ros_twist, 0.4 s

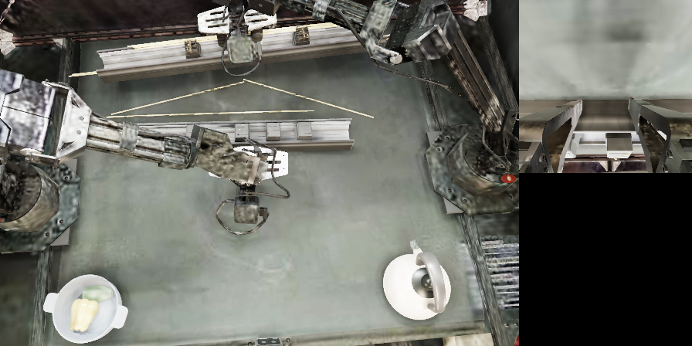R 285 9 111, 2 -3 -100, 4 -100 3, 38. L 63 8 26, 45 -2 -89, 6 100 0, 52. Camera -283 11 831, 36 -2 -93, -8 -100 0

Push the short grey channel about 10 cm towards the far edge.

right_twist: {linear: {x: 0.004, y: -0.001, z: -0.002}, angular: {x: -0.01, y: 0.00, z: 0.00}}
right_gripper: {position: 0.000}
left_twist: {linear: {x: -0.001, y: 0.002, z: -0.001}, angular: {x: 0.00, y: 0.00, z: -0.02}}
left_gripper: {position: 0.053}
